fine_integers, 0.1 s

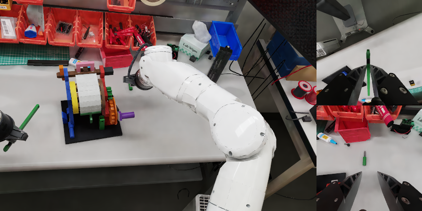R 652 -83 89, 51 9 -85, 18 -98 1, 36. L 379 282 108, 24 -6 -97, 27 96 1, 7. Camera -15 -8 858, 60 -15 -79, 0 -98 18
65176,-8310,8910,-29684,-2791,-8359,3620,37881,28231,10755,3999,28650,-386,719

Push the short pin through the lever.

66578,-6920,5669,-29868,-2818,-7865,3572,37494,28320,11216,5930,28330,-642,0
